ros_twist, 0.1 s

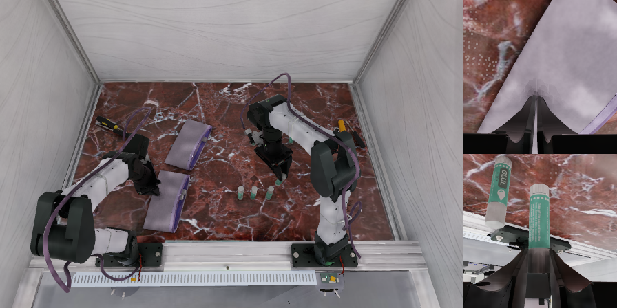R 232 -174 115, -26 -15 -95, 56 -83 -2, 18. L 206 243 37, 22 -11 -97, 36 -91 19, 0. Camera -174 -3 941, 50 -1 -86, 0 -100 1

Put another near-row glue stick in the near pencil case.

right_twist: {linear: {x: -0.037, y: 0.106, z: 0.096}, angular: {x: 0.56, y: -0.41, z: 0.27}}
right_gripper: {position: 0.003}
left_twist: {linear: {x: 0.000, y: 0.000, z: 0.000}, angular: {x: 0.00, y: 0.00, z: 0.00}}
left_gripper: {position: 0.000}
